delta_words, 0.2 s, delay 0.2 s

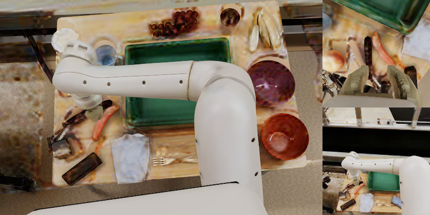R -197 1139 373, 0 100 2, 44 2 -90, 47. Camera 1250, 0 95 31, 100 0 0

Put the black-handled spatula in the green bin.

R left 23 down 11 near 1 ccw 1 tipright 1 open 1
